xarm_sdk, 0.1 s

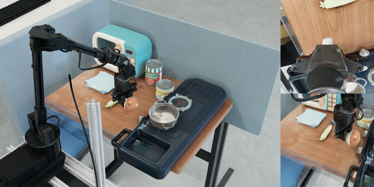R 289 -69 80, 1 -1 -100, 98 -21 1, 20. Camera -431 -683 841, 63 48 -61, 61 -79 1
arm.set_servo_cartesian([288.9, -69.3, 80.3, 179.2, 0.5, 78.1])
arm.set_gripper_position(307)

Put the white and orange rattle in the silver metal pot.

arm.set_servo_cartesian([301.1, -113.6, 125.5, 178.4, 0.7, 70.2])
arm.set_gripper_position(0)
